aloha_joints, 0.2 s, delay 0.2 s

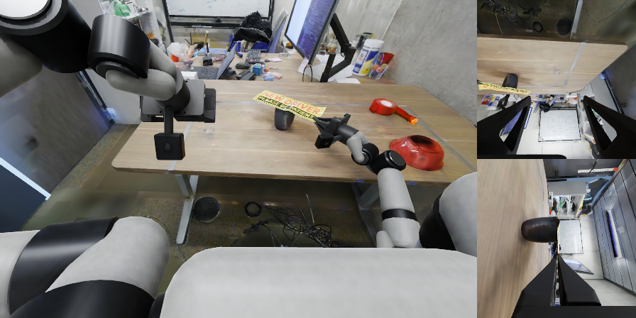R joints 1 21 19 -100 -54 -52 -19, 609 -216 107, 79 62 -3, 4 -1 100, 1. L joints 29 102 92 -142 12 -43 -81, 403 171 247, 56 2 -83, -2 100 2, 89. Torso joints 600. Camera 64 58 472, 69 0 -72, 0 -100 1
[0.509, 1.784, 1.605, -2.477, 0.216, -0.747, -1.413, 0.99, 0.012, 0.359, 0.330, -1.740, -0.942, -0.907, -0.330, 0.02, 0.600]

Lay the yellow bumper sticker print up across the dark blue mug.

[0.509, 1.784, 1.605, -2.477, 0.216, -0.747, -1.413, 0.99, 0.014, 0.360, 0.331, -1.739, -0.943, -0.910, -0.330, 0.55, 0.600]
